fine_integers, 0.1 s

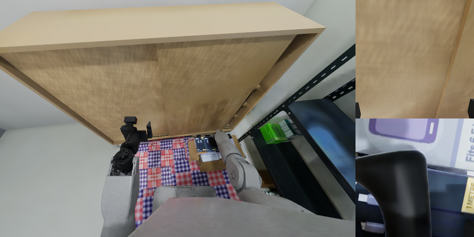R 540 -348 -100, 6 -34 -94, -97 -25 3, 84. L 446 245 432, 94 -1 -35, -1 -100 0, 89. Base. Camera 160 58 932, 53 0 -85, 0 -100 0
54024,-34818,-9954,22824,-17582,3824,8424,44602,24478,43219,25808,-159,17824,8923,0,0,0

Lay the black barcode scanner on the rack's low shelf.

54041,-34769,-9965,22824,-17582,3824,7646,44602,24478,43219,25793,-176,17815,8923,-13,-2,-4
